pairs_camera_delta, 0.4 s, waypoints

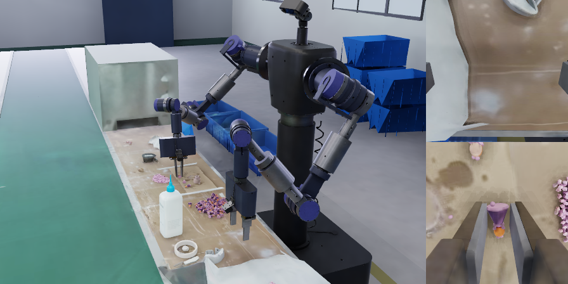R -151 142 2098, 4 98 17, -97 8 -21, 15. L 84 276 1494, 0 94 35, -36 -33 87, 90. Camera 877, 0 -94 -34

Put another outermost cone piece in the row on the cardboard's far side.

R: position x=-1 y=+0 z=+0 rotation rx=+0.3 ry=-0.6 rz=+0.3 grip=+15 | L: position x=+0 y=-1 z=+3 rotation rx=+0.1 ry=+0.0 rz=+0.0
